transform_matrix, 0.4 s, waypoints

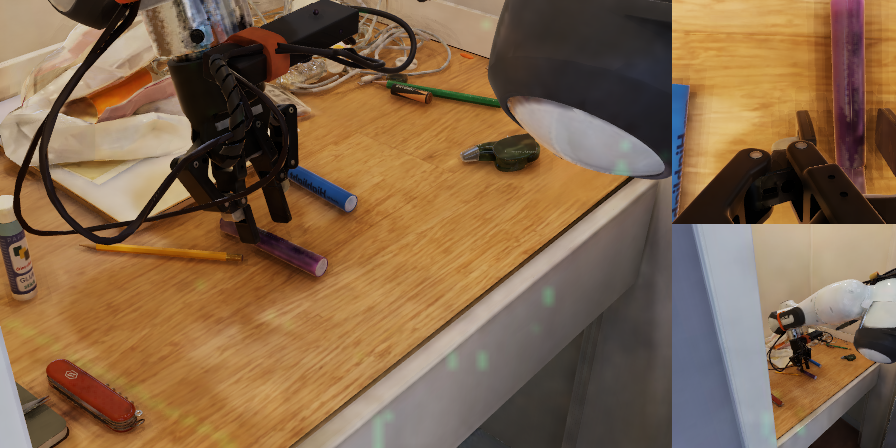R 670 195 26, -29 -14 -95, -42 91 -1, 38. Camera 7 457 504, 74 -37 -56, -45 -89 0
matrix: -0.863 -0.417 -0.285 0.670 -0.392 0.909 -0.142 0.195 0.319 -0.011 -0.948 0.026; gripper: 0.038

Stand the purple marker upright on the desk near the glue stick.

matrix: -0.861 -0.422 -0.285 0.670 -0.400 0.907 -0.135 0.196 0.315 -0.002 -0.949 0.016
